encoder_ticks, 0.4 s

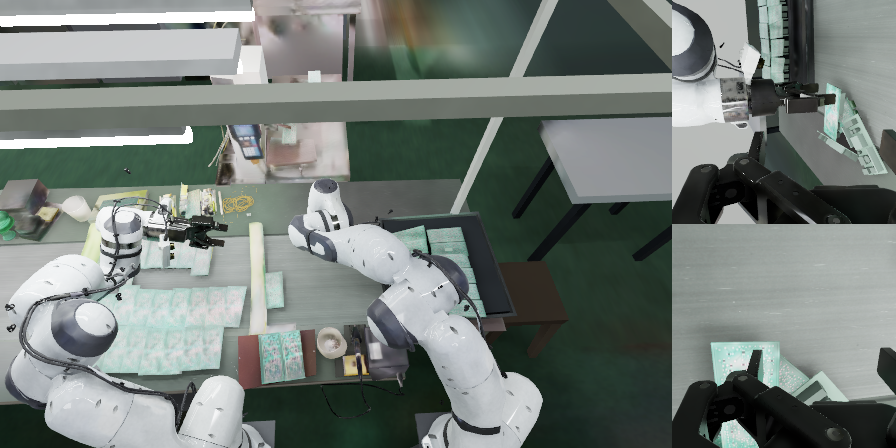R joints 42 41 -14 -90 21 132 16, 609 78 93, 1 13 -99, 0 99 13, 88. L joints 74 42 -55 -104 -32 100 31, 562 347 256, 0 -94 -34, 1 34 -94, 88. Camera -88 40 1250, 57 -3 -82, -4 -100 0
2527,2511,1884,1027,2281,3550,2236,88,2887,2522,1419,861,1679,3183,2395,88

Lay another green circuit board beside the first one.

2505,2545,1861,1094,2250,3494,2247,88,2887,2522,1419,861,1679,3183,2395,88
